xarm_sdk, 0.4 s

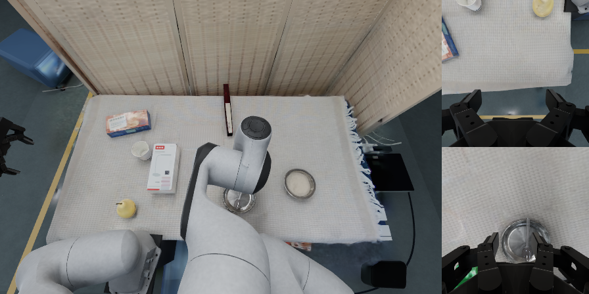R 313 -132 167, 2 0 -100, -28 -96 -1, 45. L 246 530 333, 0 0 -100, -100 -1 0, 85. Camera 79 -67 884, 40 2 -91, 7 -100 1
right.set_servo_cartesian([312.8, -132.0, 167.4, -179.6, -1.1, -16.4])
right.set_gripper_position(452)
left.set_servo_cartesian([246.2, 529.5, 332.7, -179.8, -0.2, -89.5])
left.set_gripper_position(849)

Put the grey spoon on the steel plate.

right.set_servo_cartesian([312.4, -134.8, 168.7, -180.1, -0.4, -16.6])
right.set_gripper_position(449)
left.set_servo_cartesian([246.3, 529.5, 332.8, -179.8, -0.2, -89.4])
